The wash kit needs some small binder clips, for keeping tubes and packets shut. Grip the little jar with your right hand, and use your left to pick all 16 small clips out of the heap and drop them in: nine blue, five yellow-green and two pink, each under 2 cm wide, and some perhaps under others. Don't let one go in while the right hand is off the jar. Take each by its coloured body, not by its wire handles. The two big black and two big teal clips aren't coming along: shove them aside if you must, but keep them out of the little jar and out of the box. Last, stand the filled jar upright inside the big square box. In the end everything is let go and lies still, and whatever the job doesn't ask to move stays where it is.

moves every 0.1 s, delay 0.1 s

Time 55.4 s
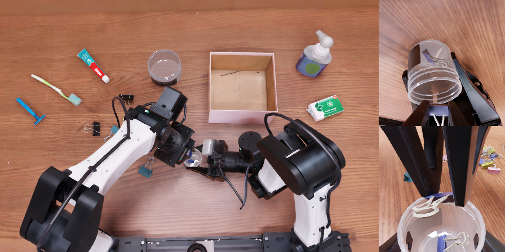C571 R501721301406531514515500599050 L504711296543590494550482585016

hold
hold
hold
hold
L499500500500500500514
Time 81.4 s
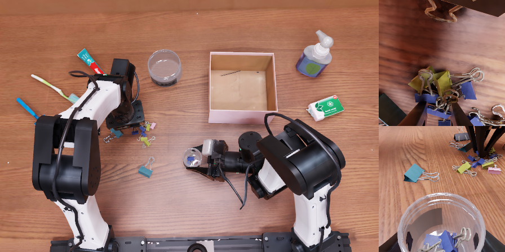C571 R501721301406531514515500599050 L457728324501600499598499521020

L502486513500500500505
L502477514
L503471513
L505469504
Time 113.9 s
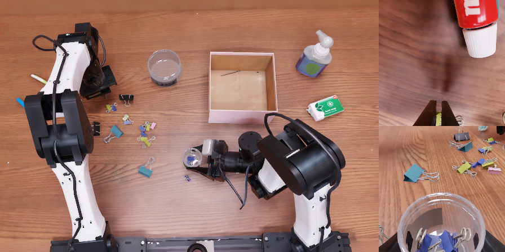C571 R501721301406531514515500599050 L436724345502600493591501542005

L497464503508499501500
L497464505508499501500
L497467505508499501500
L497471506507499501500
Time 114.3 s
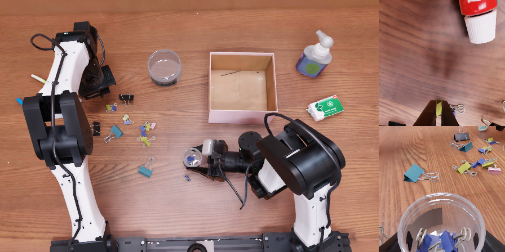C571 R501721301406531514515500599050 L437722345502600494591501542005

L497473505506499501500
L497473505507499501500
L497473506507499500500
L498475505506499500500
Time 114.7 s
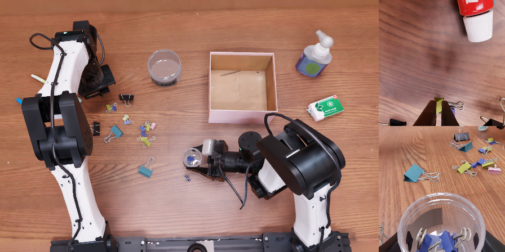C571 R501721301406531514515500599050 L436720345501600496591500542005

L498484504504499500500
L498493503
L499498503
L499498503
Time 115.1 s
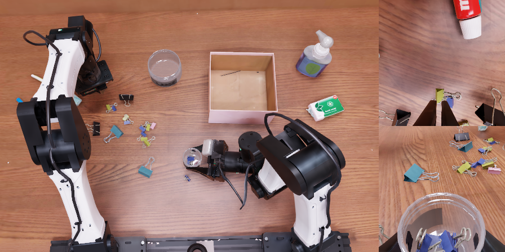C571 R501721301406531514515500599050 L436716345501600499590499543005

L500498503
L500499502
hold
hold
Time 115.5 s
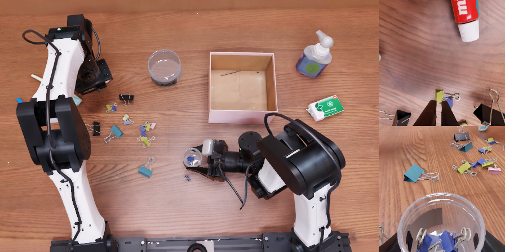C571 R501721301406531514515500599050 L436715346501600500590499543005

hold
L504488495500518500495
L508475489500536500495
L514469485501551500500
L518466484503559500500
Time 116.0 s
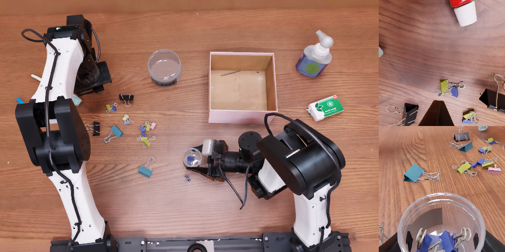C571 R501721301406531514515500599050 L436710343502600498598499521000

L516495487502545500500
L512527489499529500505
L506542491496515500500
L505540489494509500500
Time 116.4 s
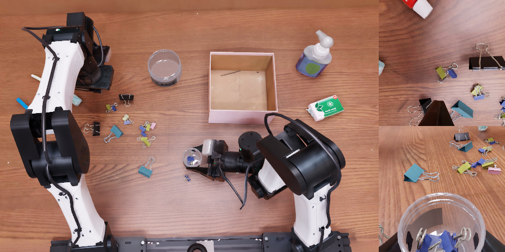C571 R501721301406531514515500599050 L438709342501600502599499487000

L505528492495506500500
L504522493495504500500
L504519494495503500500
L504519494496503500500
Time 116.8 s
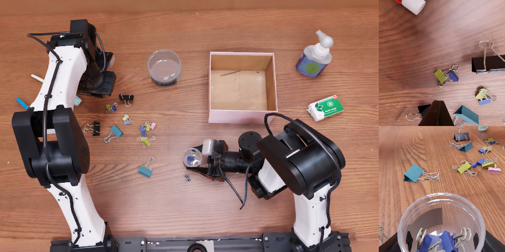C571 R501721301406531514515500599050 L438712342501600502599499484000

L504519494496503500500
L504518493495503500500
L504515494496502500500
L504512496497502500500
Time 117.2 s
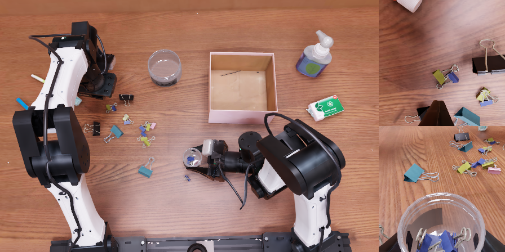C571 R501721301406531514515500599050 L438714341501600500598499483000

L503507498
L501503500
hold
hold
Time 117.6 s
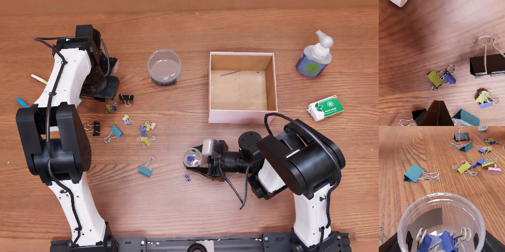C571 R501721301406531514515500599050 L439716341501600499598498481000

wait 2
L501510498
L502519497
L501525495
L501526496
L501521497
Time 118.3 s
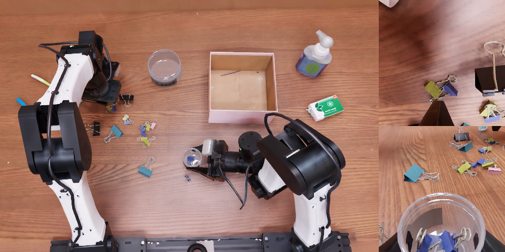C571 R501721301406531514515500599050 L439724340501600500598499481000

L501516498
L501509499
L500505500
L501502499
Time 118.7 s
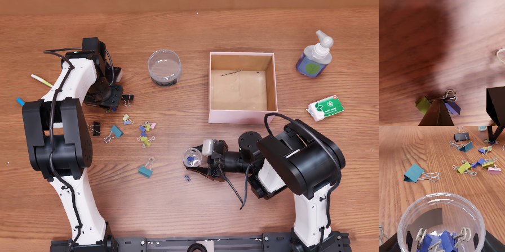C571 R501721301406531514515500599050 L439728340501600499598498481000

hold
L501501499499499500530
L501501499499499500530
L500501499499499500515
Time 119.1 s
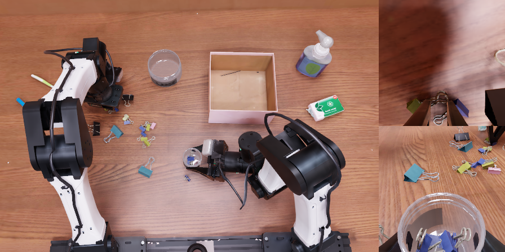C571 R501721301406531514515500599050 L440728340502600499598498481030

hold
hold
hold
L499492506
L498484513
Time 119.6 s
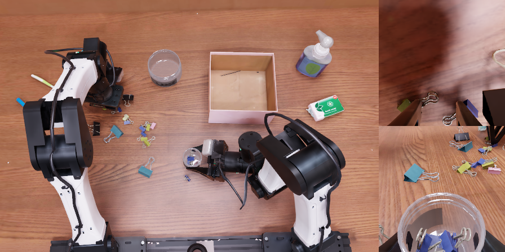C571 R501721301406531514515500599050 L440728340502600498598498481030

L498471514
L498458514504499500500
L496457511506515500500
L495460509507531500500
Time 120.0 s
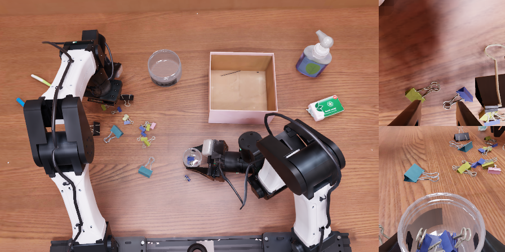C571 R501721301406531514515500599050 L440722341502600493597496475030

L492455506507550499500
L489446506508563499500
L486446508509565498500
L483450508510563498500
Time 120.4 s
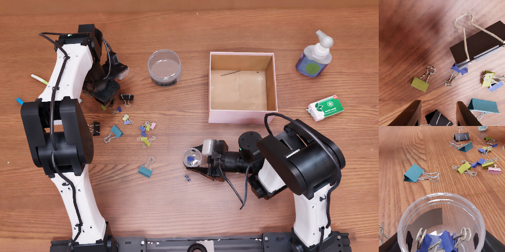C571 R501721301406531514515500599050 L438715341502599490575492434030

L487477507510545499500
L492502506509528500500
L496510502506515500500
L498508498503508500500
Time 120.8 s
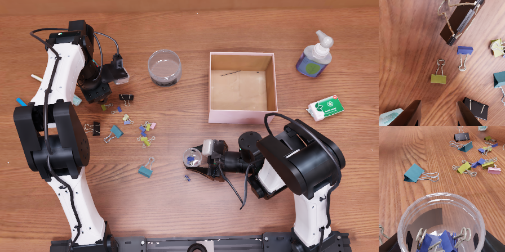C571 R501721301406531514515500599050 L435717343501600494547494412030

L497498501504505500500
L497493501504503500500
L497490502503502500500
L497488502504501500500
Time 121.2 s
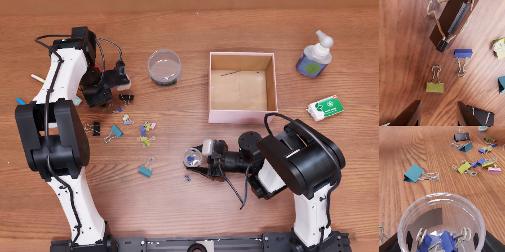C571 R501721301406531514515500599050 L435719343501600494544494411030

L497488503504501500500
L497488502504501500500
L498488503504501500500
L499488502503501500500
L500490503
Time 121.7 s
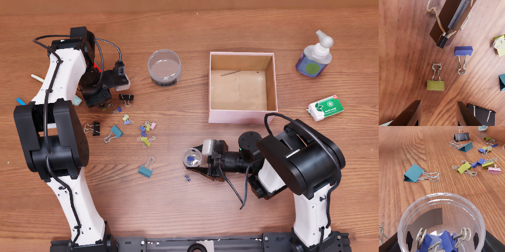C571 R501721301406531514515500599050 L435718343501600496543496410030

L500494502
L500497501
L500498501
L500498501
L500498502
L500498502
L500498502
L500498502
L500498502
L500498502
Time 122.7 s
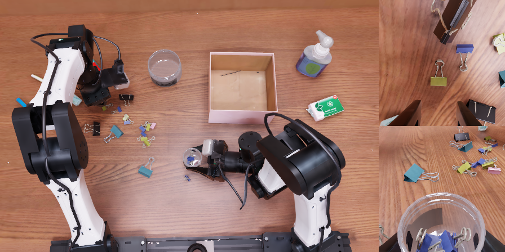C571 R501721301406531514515500599050 L434717344501600497543497410030

hold
hold
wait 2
L499511497500502500500
L497521496500504500500
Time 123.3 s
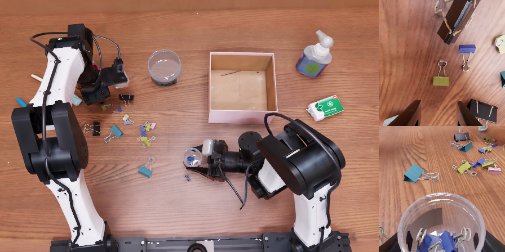C571 R501721301406531514515500599050 L434717345501600499543499409030

L497530492499504500500
L499535489496503500500
L501532490496502500500
L501529490495501500500
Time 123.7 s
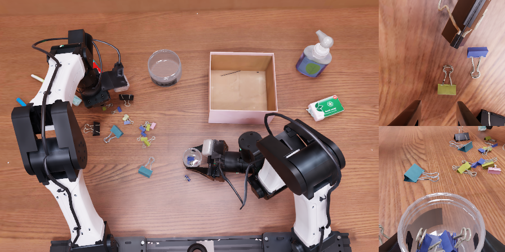C571 R501721301406531514515500599050 L433722346500600502540502409030

L502527488494501499500
L502525488494500499500
L502524489494500499500
L502523488493500499500
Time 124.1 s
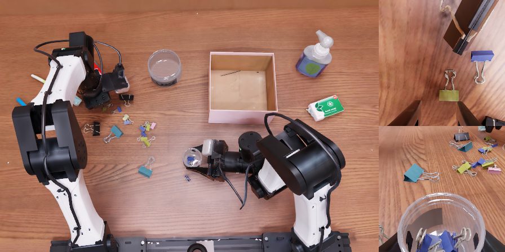C571 R501721301406531514515500599050 L433723346500600503540503408030

L502522489494500499495
L501522489494500499495
L502522489493500499490
L501520490494500499490
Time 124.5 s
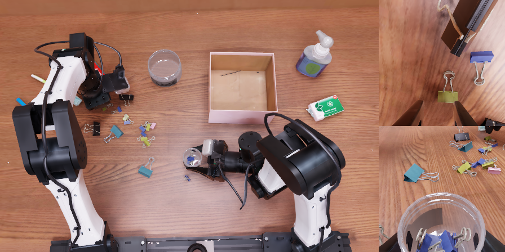C571 R501721301406531514515500599050 L433725345500600501540501408021

L501514492496500500490
L501507496498500500494
L500506496
L500506495
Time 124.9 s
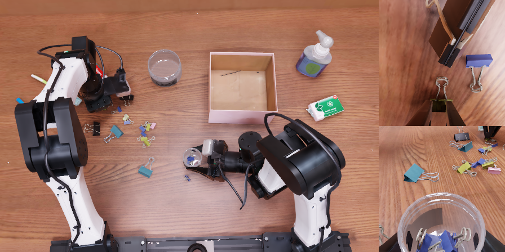C571 R501721301406531514515500599050 L433727344501600499540499408012

L501506495
L501506495
L500499502
L499492508
L499483509
L500474509
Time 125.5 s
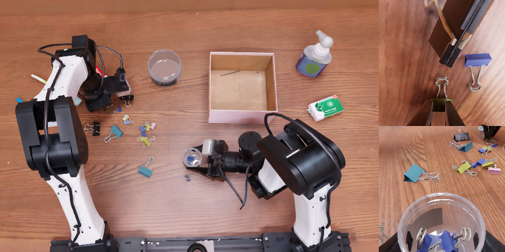C571 R501721301406531514515500599050 L433726344501600495540495409011

L503467505503500501500
L506464501504500501500
L507465499506500501500
L507464499508500501500
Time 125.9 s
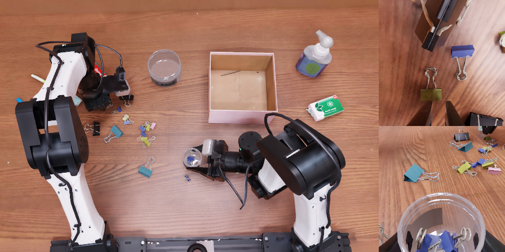C571 R501721301406531514515500599050 L434723342502600492540492409011

L507470500507500501500
L507478502505500501500
L506483503504500501500
L505483503504499501500
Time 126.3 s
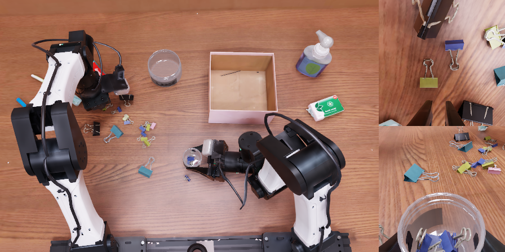C571 R501721301406531514515500599050 L434720341501600494540494408011

L505483503504499501500
L504484503504499501500
L504485503504499501500
L501489502503499501500
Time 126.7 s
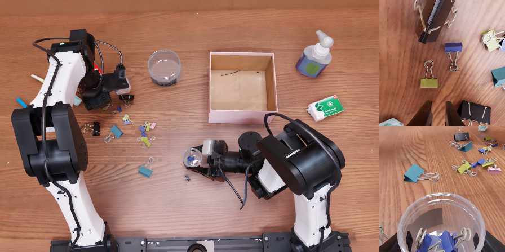C571 R501721301406531514515500599050 L436717342501600497540497408011

L500494501
hold
hold
hold
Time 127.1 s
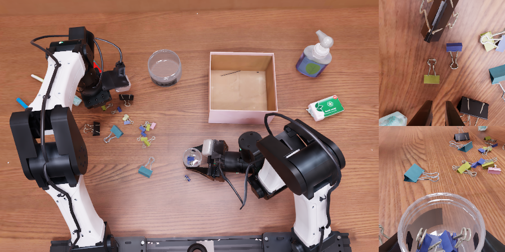C571 R501721301406531514515500599050 L436715342501600498541498409011

hold
L507488501500498500514
L515474501500495500514
L525468506502493500507
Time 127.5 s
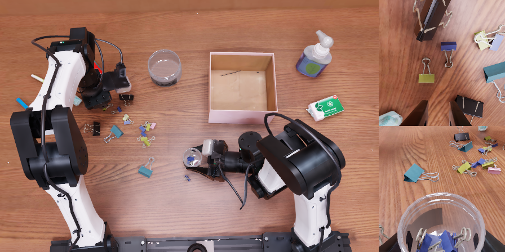C571 R501721301406531514515500599050 L438714339501600493542493409024

L530467511505491501500
L521493509505492500500
L509519508504494500500
L499529503501496500500
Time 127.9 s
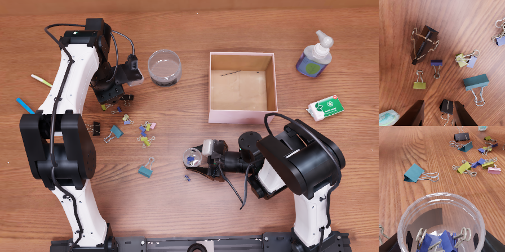C571 R501721301406531514515500599050 L446709342501600499546499411025

L497529497498497500500
L497520498
L497515498
L497512499
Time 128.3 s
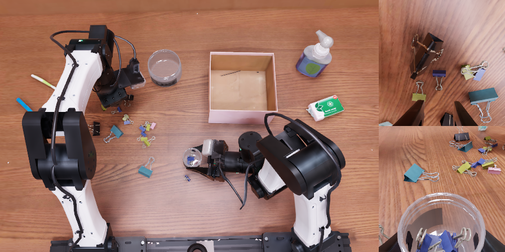C571 R501721301406531514515500599050 L446714341501600499548499412025

L497511500
L497511500
L497510500
L497510499
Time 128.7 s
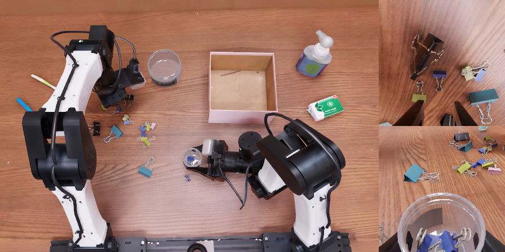C571 R501721301406531514515500599050 L446714342501600499548499412025

L498510498
L498508498
L499504499
hold
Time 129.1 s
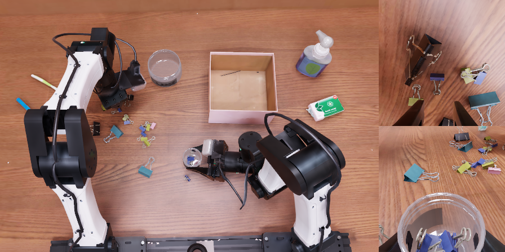C571 R501721301406531514515500599050 L446716341501600497548497412025

hold
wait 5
L496509502500489500500
L491519503500479500500
L495527500500481500500
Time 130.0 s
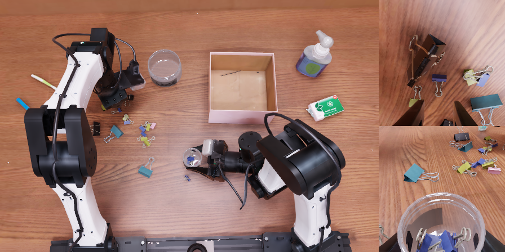C571 R501721301406531514515500599050 L445718343501600499555499416025

L502531495498487500500
L505525493497494500500
L504519494498497500500
L504512496
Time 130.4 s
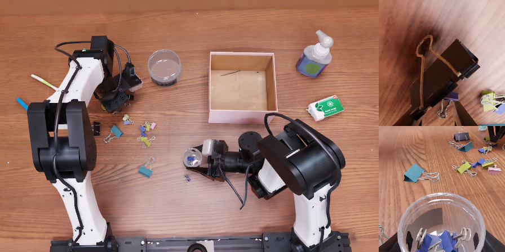C571 R501721301406531514515500599050 L444727342501600499564498423025

L504507496
L504505496
L504505496
L504505496
L504505496
L504505496
L504505496
L504505496498501500495
L504505496498501500495
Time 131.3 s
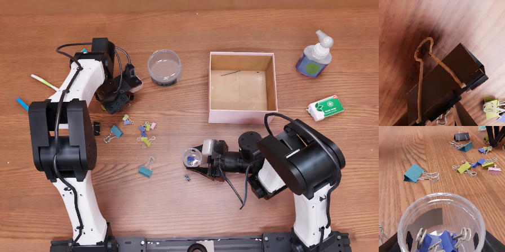C571 R501721301406531514515500599050 L444727342500600499565499424023

L503505496498501500490
L502505496499501500490
L501505497499501500492
L500505497
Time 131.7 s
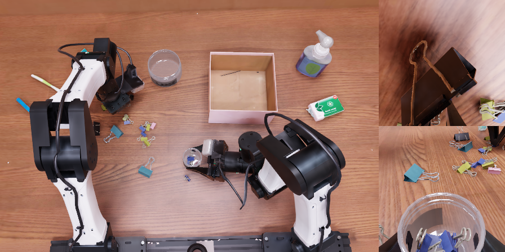C571 R501721301406531514515500599050 L445727342501600499564499423010

L500505497
L500505497
L499505497
L499505497
L499498503
L499491510
L500482510
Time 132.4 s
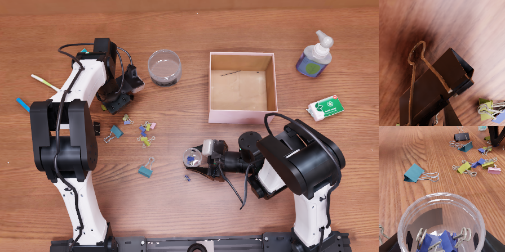C571 R501721301406531514515500599050 L445727342501600497564497423008

L500473510
L503466503
L506462500504500500500
L507463497505500500500
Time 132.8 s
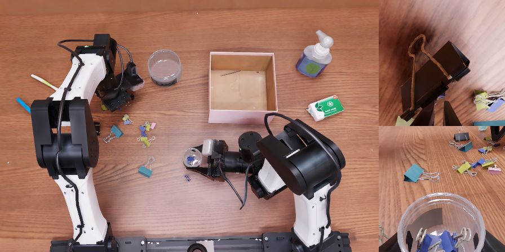C571 R501721301406531514515500599050 L445725340501600492564493424008

L507462499507500500500
L504467500507500500500
L502475499505500500500
L501481500504500500500
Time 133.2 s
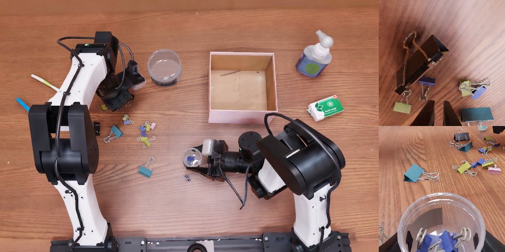C571 R501721301406531514515500599050 L447720339501600495564496424008

L501481501504500500500
L501481501504500500500
L501480502504501500500
L501483502504501500500
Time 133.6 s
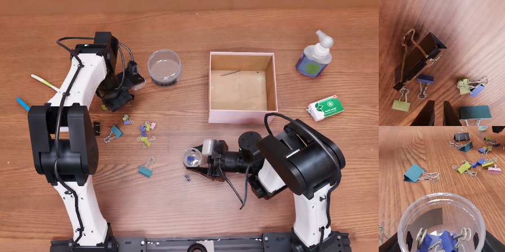C571 R501721301406531514515500599050 L447718339501600495565496424008

L501489502503501500500
L500495502
hold
hold
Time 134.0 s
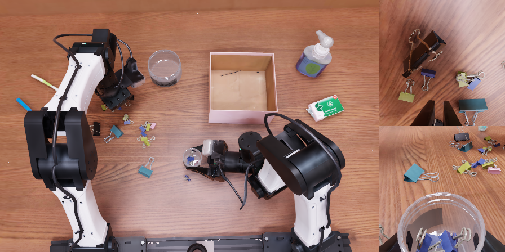C571 R501721301406531514515500599050 L447715339501600498564498424008

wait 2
L496500506500500500517
L492500510500500500517
L490507513501500500508
L490518510
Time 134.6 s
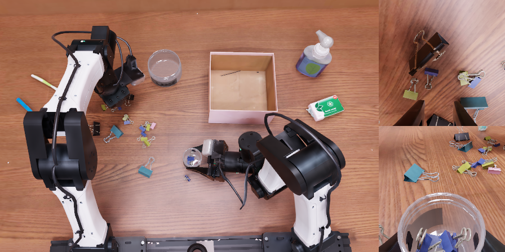C571 R501721301406531514515500599050 L446713342501600500564500423024

L490533504497500500500
L492541502497500500500
L497542497495500500500
L501541492494500500500
